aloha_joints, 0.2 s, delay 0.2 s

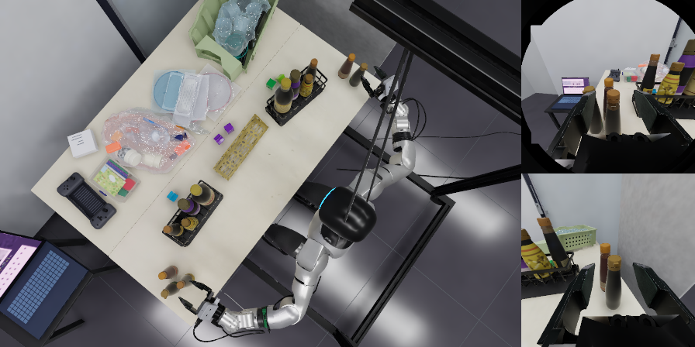R joints 24 -53 -39 25 61 -7 32, 207 -500 154, 94 -33 -3, -33 -94 0, 54. L joints 27 63 33 27 -72 -13 -42, 233 465 171, 100 10 1, 10 -100 1, 56. Camera 157 174 1410, 10 -12 -99, -78 -62 0
[0.474, 1.104, 0.583, 0.473, -1.250, -0.227, -0.736, 0.70, 0.427, -0.923, -0.685, 0.441, 1.073, -0.120, 0.553, 0.68]

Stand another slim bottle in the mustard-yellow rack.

[0.490, 1.110, 0.587, 0.477, -1.242, -0.230, -0.739, 0.70, 0.435, -0.925, -0.688, 0.445, 1.073, -0.123, 0.553, 0.69]
